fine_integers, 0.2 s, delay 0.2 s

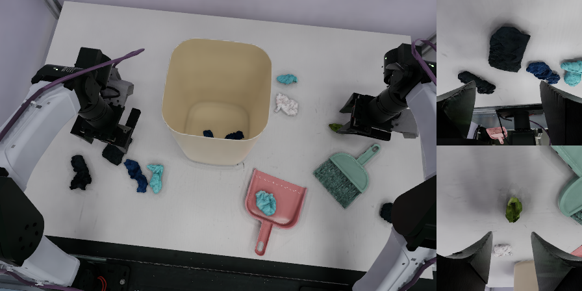R 454 -301 55, -1 0 -100, -99 17 1, 54. L 325 301 61, -1 0 -100, -17 -98 0, 91. Camera 153 16 746, 28 2 -96, 11 -99 2
45399,-30097,5515,20180,-23984,-82,5359,32489,30122,6111,-31286,2757,104,9084

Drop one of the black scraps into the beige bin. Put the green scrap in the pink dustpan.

45279,-30337,3972,20219,-24010,-54,5478,32894,30150,4929,-31138,4080,77,8622
